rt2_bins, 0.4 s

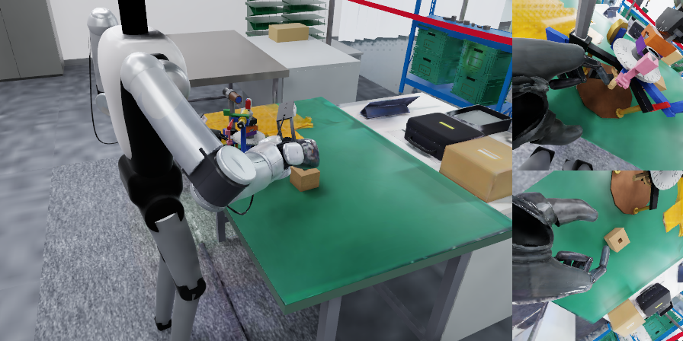R 414 -245 202, 10 79 -61, 98 -17 -7, 46, tips 78 128 73, 41 140 146, 26 100 68, 2 107 72, -20 113 68. L 290 67 70, 13 -84 -52, -94 7 -35, 87, tips 65 -101 112, 1 -162 154, -8 -97 68, -29 -99 69, -49 -97 67. Camera -161 -1176 768, 38 77 -51, 90 -44 0

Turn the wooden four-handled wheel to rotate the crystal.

0 122 98 145 112 106 146 132 128 128 128 128 128 128 128 128 128 128 128 128 128 128 128 125 123 128 124 128 123 10 128 128 128 128 128 128 128 128 128 128 128 128 128 128 128
